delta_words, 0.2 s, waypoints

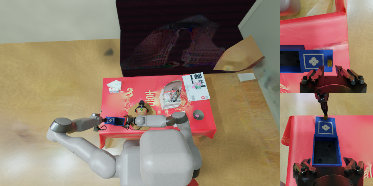R -200 1441 331, -63 76 16, 10 -12 99, 87. L -373 1415 345, 2 96 26, -100 0 10, 29. Camera 1491, -2 91 41, 100 2 0

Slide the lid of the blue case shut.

R right 1 down 6 away 6 tipaway 0 open 1 L down 15 away 1 tipaway 0 close 1
